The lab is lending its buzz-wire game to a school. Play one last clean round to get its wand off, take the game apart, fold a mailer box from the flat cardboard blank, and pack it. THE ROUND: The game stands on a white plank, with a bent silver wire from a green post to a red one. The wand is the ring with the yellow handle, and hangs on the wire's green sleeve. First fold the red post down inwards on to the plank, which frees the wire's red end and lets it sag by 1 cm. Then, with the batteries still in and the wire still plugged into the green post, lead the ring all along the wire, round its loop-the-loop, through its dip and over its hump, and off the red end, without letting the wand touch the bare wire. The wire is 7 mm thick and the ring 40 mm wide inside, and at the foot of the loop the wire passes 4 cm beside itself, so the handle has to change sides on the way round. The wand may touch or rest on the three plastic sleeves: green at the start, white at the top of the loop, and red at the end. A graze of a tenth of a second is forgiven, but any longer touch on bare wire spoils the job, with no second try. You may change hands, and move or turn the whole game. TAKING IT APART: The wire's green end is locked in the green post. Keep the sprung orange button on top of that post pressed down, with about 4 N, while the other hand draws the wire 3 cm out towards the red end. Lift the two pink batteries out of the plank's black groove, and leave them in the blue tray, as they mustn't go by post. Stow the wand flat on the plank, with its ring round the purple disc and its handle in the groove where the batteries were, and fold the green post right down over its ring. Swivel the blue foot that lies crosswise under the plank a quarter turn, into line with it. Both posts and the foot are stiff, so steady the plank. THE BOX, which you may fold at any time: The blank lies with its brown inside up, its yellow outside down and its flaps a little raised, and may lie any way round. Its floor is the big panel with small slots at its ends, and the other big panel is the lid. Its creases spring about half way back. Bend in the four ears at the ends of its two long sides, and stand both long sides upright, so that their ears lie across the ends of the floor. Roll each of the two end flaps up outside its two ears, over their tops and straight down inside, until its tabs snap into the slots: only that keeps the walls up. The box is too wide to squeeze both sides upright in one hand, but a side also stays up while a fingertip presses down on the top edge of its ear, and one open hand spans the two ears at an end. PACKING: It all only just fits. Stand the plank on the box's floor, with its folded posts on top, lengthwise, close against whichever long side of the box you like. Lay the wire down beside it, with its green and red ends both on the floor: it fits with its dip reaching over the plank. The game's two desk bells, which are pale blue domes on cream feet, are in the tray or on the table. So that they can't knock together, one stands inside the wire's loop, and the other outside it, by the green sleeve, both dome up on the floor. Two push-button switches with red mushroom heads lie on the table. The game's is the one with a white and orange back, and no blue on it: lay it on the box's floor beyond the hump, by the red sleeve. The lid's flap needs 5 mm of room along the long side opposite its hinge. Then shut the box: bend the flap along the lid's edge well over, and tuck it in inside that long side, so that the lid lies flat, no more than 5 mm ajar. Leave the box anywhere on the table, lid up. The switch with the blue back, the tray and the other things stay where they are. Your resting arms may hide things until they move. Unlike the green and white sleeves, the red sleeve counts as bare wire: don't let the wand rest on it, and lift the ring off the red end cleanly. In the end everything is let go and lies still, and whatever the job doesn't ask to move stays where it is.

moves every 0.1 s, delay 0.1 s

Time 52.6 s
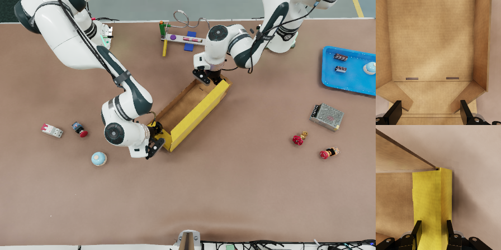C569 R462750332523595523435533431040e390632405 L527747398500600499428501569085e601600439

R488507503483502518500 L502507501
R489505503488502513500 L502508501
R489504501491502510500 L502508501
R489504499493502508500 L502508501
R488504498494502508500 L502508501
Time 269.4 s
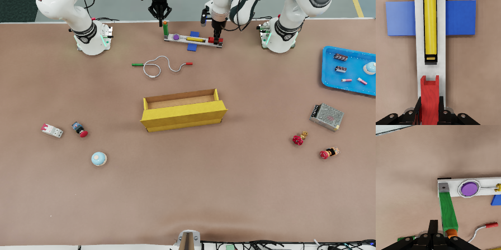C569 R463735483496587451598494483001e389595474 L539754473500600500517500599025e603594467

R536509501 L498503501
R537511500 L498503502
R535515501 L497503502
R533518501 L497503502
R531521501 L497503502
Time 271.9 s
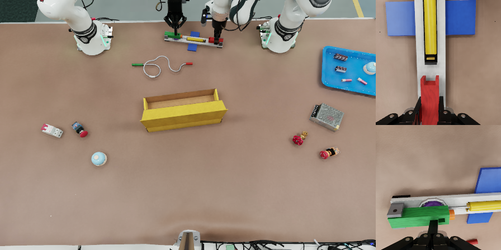C569 R481748480499587451598492484001e411606464 L539754473500600499517501598025e603594467

R499528505503502503500 L497503502
R499528505503502503500 L497503502
R499528505503502503500 L497503502
R499528505503502503500 L497503502
R499529505503502503500 L497503502
R497512502502502503500 L497503502
R495496498501502504500 L497503502
R498484500503502503500 L497503502
R501472502504502502500 L497503502
R510476509510502503540 L500503501
R517485516514502503540 L502503500
R526500521520501503540 L504503499
R533512524523501504540 L504503499
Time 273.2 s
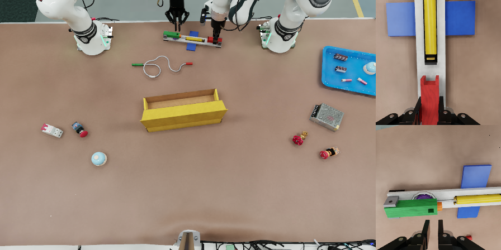C569 R485741482499591458598493483022e408604464 L538754473498600500518501598025e602594467

R527516520520501504540 L504503499
R528520522520502504540 L504503499
R526522525520502505533 L504503499
R525521526520501505520 L504503499
R521518523517501505507 L504503499
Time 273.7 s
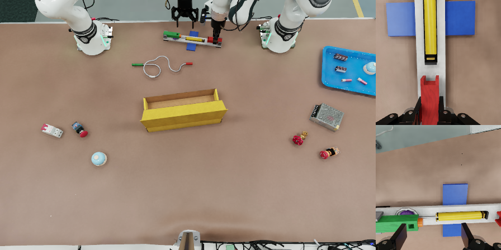C569 R497744487500598479598496482088e411608458 L538754473498600500518501598025e602594467

R519516519515501504500 L504503499
R516514517513501504500 L504503499
R514512516512501504500 L504503499
R512511514511501504500 L504503499
R512510512511501504500 L504503500
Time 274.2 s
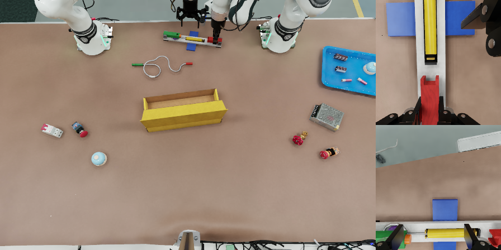C569 R503747490500599489598498483088e416612453 L537754473498600500518501598025e602594467

R511510511511501504500 L504503500
R511510511510501504500 L504503500
R509510510509501504500 L504503500
R506510510508502504500 L504503500
R503509509507502504500 L504503500
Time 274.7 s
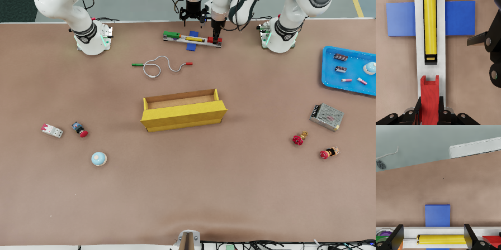C569 R506747491500600494599499483088e418615451 L537754473498600500518501598025e602594467

R501508510507502504500 L504503500
R500507510506501503500 L504503500
R500507509506501503500 L504503500
R500507507505501503500 L504503500
R501506505504501502500 L504503500
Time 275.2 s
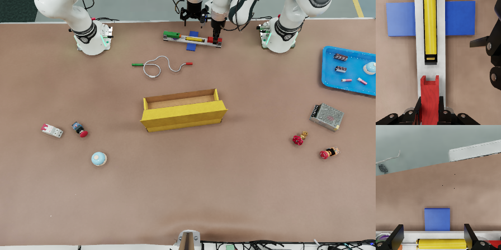C569 R506748492498600498598501482088e419616450 L537754473498600500518501598025e602594467

R501504503 L504503500
L504503500
L504503500
R498497499 L504503500
R498497499 L504503500
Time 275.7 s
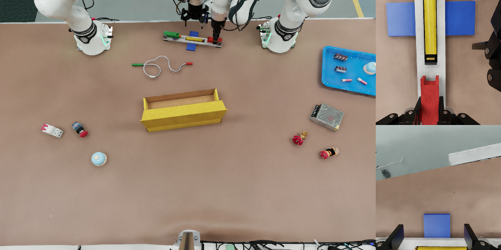C569 R507750494497600502598503482088e420618448 L537754473498600500518501598025e602594467

R498497498 L504503500
R498498497 L504503500
R498498497 L504503500
R498498497 L504503500
R498498497 L504503500
R498498497 L504503500
R498498497 L504503500
R498499497 L504503500
R498500498 L504503500
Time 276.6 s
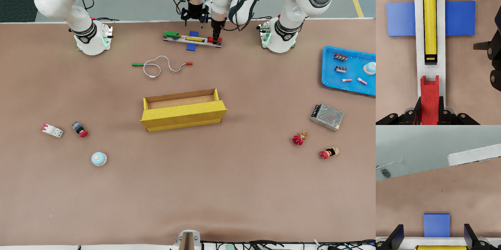C569 R507749493497600501598503482088e420618448 L537754473498600500518501598025e602594467

R498501499 L504503500
R498501499 L504503500
L504503500
L504503500
L504503500
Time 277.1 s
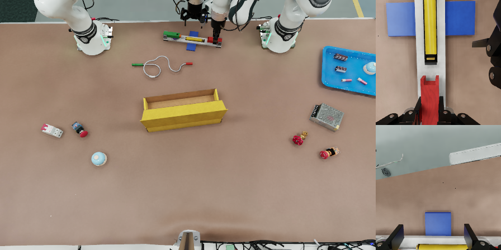C569 R506749493497600501598503482088e420618448 L537754473498600500518501598025e602594467

L504503500
L504503500
L504503500
L504503500
R502512503 L504503500
R503522505 L504503500
R504523506 L504503500
R504527508 L504503500
R505528508 L504503500
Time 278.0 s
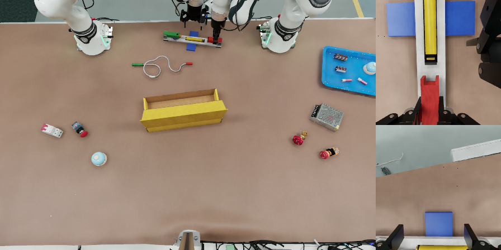C569 R505753493496600500598504482088e421618449 L537754473498600500518501598025e602594467

R505529507 L504503500
R506525506 L504503500
R507523505 L504503500
R508521505 L504503500
R508519505500500497500 L504503500
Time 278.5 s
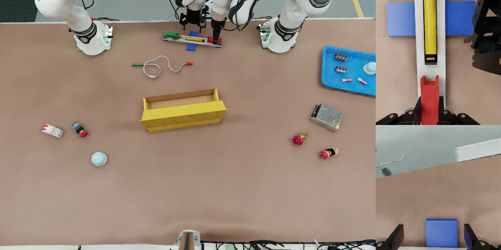C569 R504758493495600501598505482088e423621449 L537754473498600500518501598025e602594467

R509518505 L504503500
R508518505 L504503500
R504515503499499499500 L504503500
R502513502 L504503500
R503511502 L504503500
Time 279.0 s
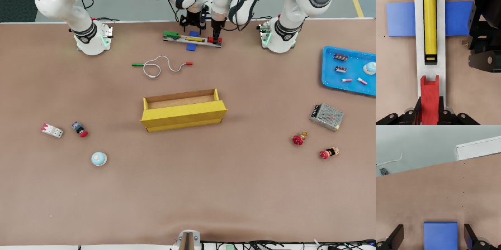C569 R505761493496600501598504482088e424622449 L537754473498600500518501598025e602594467

R503511502 L504503500
R503510503 L504503500
R503510503 L504503500
R504510503 L504503500
R504510503 L504503500
R504509504 L504503500
R504507504 L504503500
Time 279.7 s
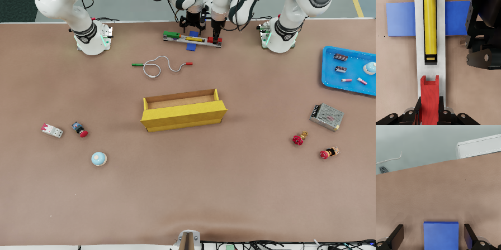C569 R504762493497600500598503483088e424623449 L537754473498600500518501598025e602594467

R505504504 L504503500
R504503503 L504503500
R503503502 L504503500
R502503502 L504503500
R502503502 L504503500
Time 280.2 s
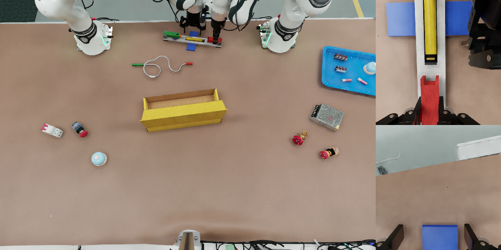C569 R505763493497600500598502483089e425624448 L537754473498600500518501598025e602594467

R501503502 L504503500
R500503501 L504503500
R500503501 L504503500
R499503501 L504503500
R494500501 L504503500
R489497502501501500500 L504503500
R484497502 L504503500
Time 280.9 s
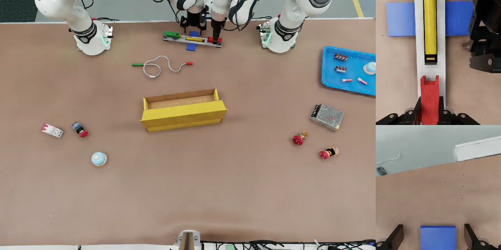C569 R506763493498600500598502482089e425624448 L537754473498600500518501598025e602594467

R479496503 L504503500
R474496502 L504503500
R470496501499500500500 L504503500
R467496500 L504503500
R466496498 L504503500
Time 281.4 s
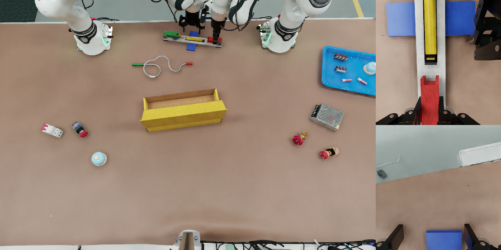C569 R503763496499600501598501481089e424623448 L537754473498600500518501598025e602594467

R465496496 L504503500
R464495494 L505503499
R463495491 L506503499
R463495489 L506503499
R463495486498499502500 L506503499
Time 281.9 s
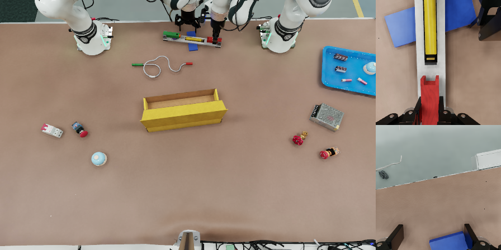C569 R498763498500600502598500482089e422620449 L537754473498600500517501598025e602594467

R463495483498499502500 L506503499
R464496480497499502500 L506503499
R465496477497499502500 L506503499
R466496474497499502500 L506503500
R467496472497499502500 L506503500
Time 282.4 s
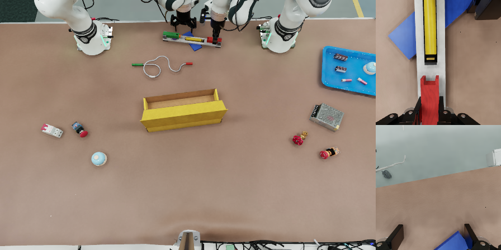C569 R491763497500600503599501483089e419617448 L537754473498600500517501599025e602594467

R468496469497500502500 L506503500
R470496468497499502500 L506503500
R473496470496499502500 L506503500
R476496470496499502500 L506503500
R477496470496499502500 L506503500
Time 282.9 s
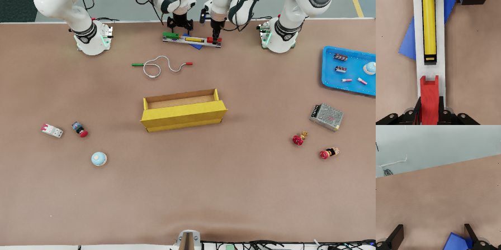C569 R487763493500600504598501482089e416615447 L537754473498600500517501599025e602594467

R478496470496499502500 L506503500
R480496471496499502500 L506503500
R480497472496500503500 L506503500
R480498472496500503500 L506503501
R480499472496500503500 L506503501
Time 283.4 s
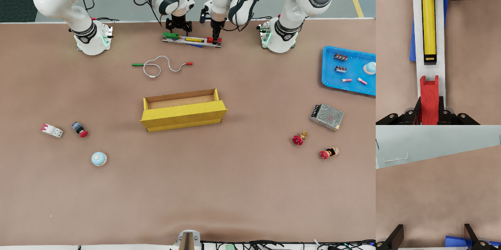C569 R486763491500600503598501482089e415614446 L537754473498600500517501599025e602594467

R480499472496500503500 L506503501
R480499473496500503500 L506503501
R481499474496500503500 L506503501
R481499475496499503500 L506503501
R481499476496499503500 L506503501
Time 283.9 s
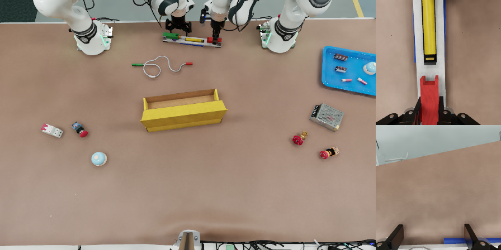C569 R485763490500600503598501482089e415614446 L537754473498600500517501599025e602594467

R481499476496499503500 L506503501
R481499476496500503500 L506503501
R481499476496500503500 L506503501
R481499476496500503500 L506503501
R488496485496500504500 L506502500500501497490
R494492494495500504500 L507501500500501497490
R498480499495500504500 L503500500500501497525
R502468503496500503500 L500499500500501498525
R506453504498502502482 L500497499499501498525
R506441501498504501482 L500495497499501498519
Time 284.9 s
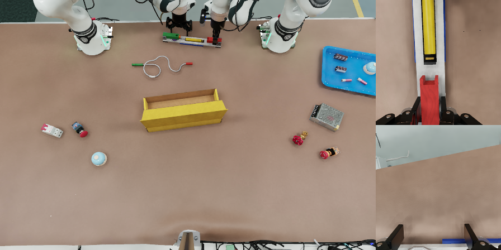C569 R486760492498600502598503482088e414613447 L537754473499600500517500599037e602594467

R501450493498503501483 L495476497499501499506
R495465488497502501500 L491457498
R490479486496502502500 L490443491499499500500
R487487488497502503500 L491433485499496501500
R490486487497517503500 L496434465499491502500
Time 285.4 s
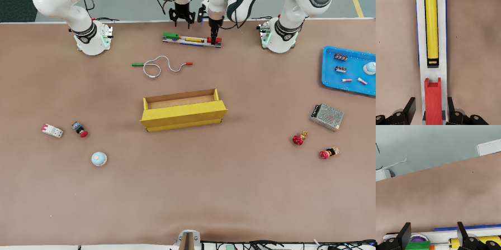C569 R491748493499600501597502478071e409608449 L534749472501600500516500599050e606593468

R495482484497531502500 L499439448498487502500
R502480479496543501500 L502446433499482501500
R507479476496547500500 L503452427500479501500
R510481476496549501500 L506456426501478501500
R511482478496549501500 L509458428501479501500
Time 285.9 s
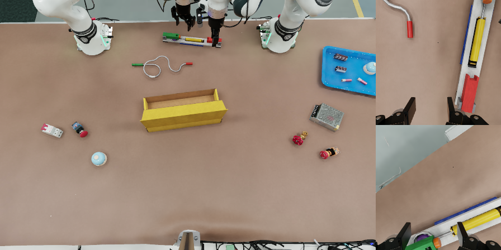C569 R492746489498600502580503440071e408607450 L533732451501600497495503600050e621590470

R512484480497549501500 L515459431501479501500
R513485481498549501500 L521459432500479501500
R513485482498549501500 L528459434500478500500
R514485482499550501500 L534460435500477500500
R514484481498548500500 L540461437499477500500
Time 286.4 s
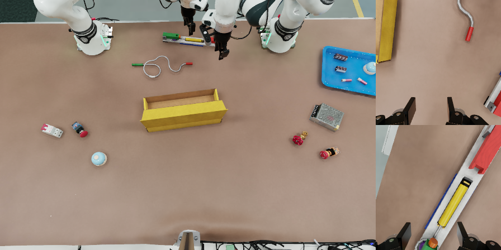C569 R500744482499600501523501403071e409607452 L539721421501600499464501593050e626590469

R514483481498545499500 L544462439499477500500
R508484486499531500500 L549464443499478500500
R502486492499518500500 L552465446499478501500e521501520
R497487496500509501500 L556468448499479500500e518501519
R494488498500505501500 L558471450499479500500
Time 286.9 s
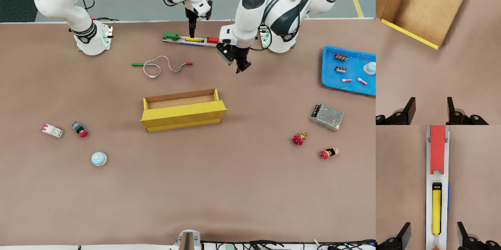C569 R505743478501600500487500401071e410608454 L556714397502600500439501579050e630590469

R494488498500503501500 L557472452499481501500
R494488498 L555472453499482502500
R494489497 L537476470500488501500
R494491497 L521479487500494501500
R495495498 L506483500
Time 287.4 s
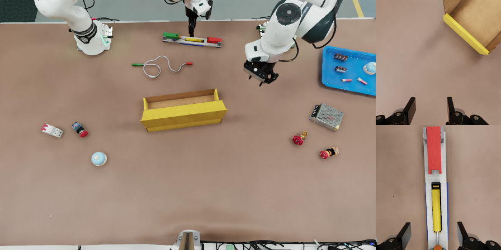C569 R505740478500600500483500402071e409607455 L574709380501600499423501564050e632590470

R495499499 L500486506
R496503499 L500487506
R498504499 L500487506
R500503500 L500487506
R502502501 L500489505
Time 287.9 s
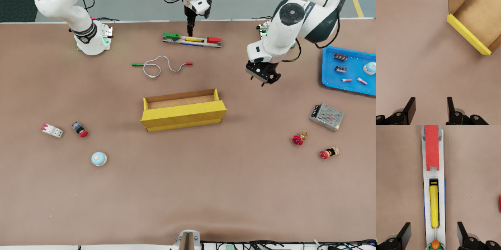C569 R503739477500600499484499401071e408605456 L573707380501600500423501564050e632590471

R503501502 L501493504
R503501502 L501497502
R503501502 L502501501
R503501502 L502504501
R502501501 L501505501
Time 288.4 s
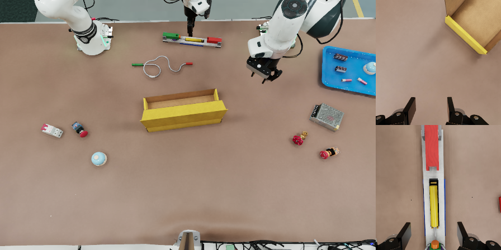C569 R503739477500600499484499401071e408605456 L573704381501600499424501565050e634590473

R501501501 L500504501
R501501501 L499503500
R501502501 L498502499
L498501498
L498501498
L498501498
L498501498
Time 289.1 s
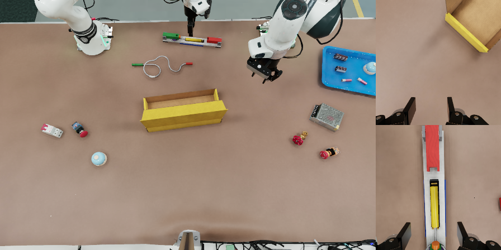C569 R503740477500600500484500401071e408606456 L574705381501600499424501565050e634590473

L498501499
L498501499
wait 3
R502514501
R503527502
R504535502
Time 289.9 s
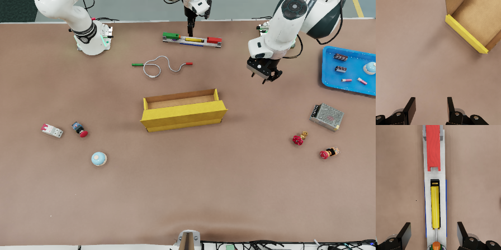C569 R503741478500600501484501401071e409607455 L574705381501600499424501565050e634590473

R504538500
R504535498
R505526498
R505520497497500499500
R505515497496500498500
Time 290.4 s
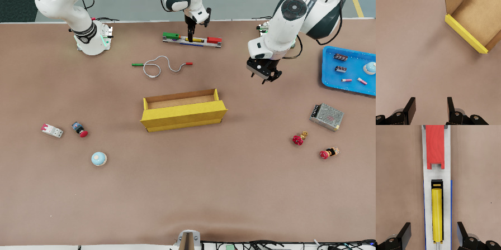C569 R503753479499600504485503401071e415612452 L574706381500600499424501565050e634590473

R504513496496500498500
R503510496496501499500
R502509497496501499500
R502510497496501499500
R503509497496500499500
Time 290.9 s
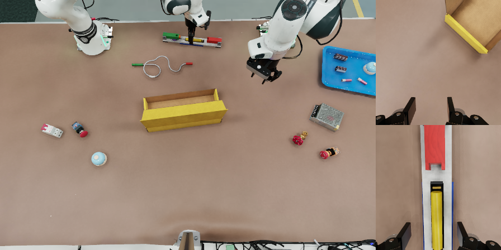C569 R504756479500600504485503401071e417614451 L574706381500600499424501565050e634590473

R500509496496500500500
R498508494496500500500
R498506494496500500500
R499504495496500500500
R500503496496500499500
